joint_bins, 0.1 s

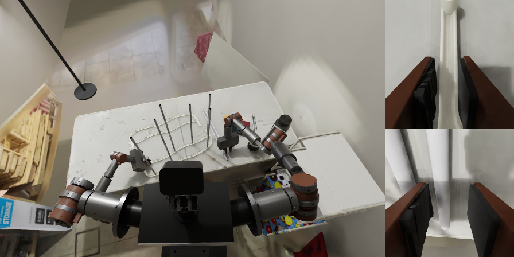R joints -40 78 42 -38 47 92 8, 466 -266 27, -28 -9 -95, 34 -94 -1, 27. L joints -80 -82 98 -107 -35 74 53, 389 307 23, 18 -54 -83, -95 -30 -1, 15. Camera -151 -38 1366, 52 2 -85, -1 -100 -3

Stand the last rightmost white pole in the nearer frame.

128 128 128 129 128 127 128 95 128 128 128 128 128 128 128 28
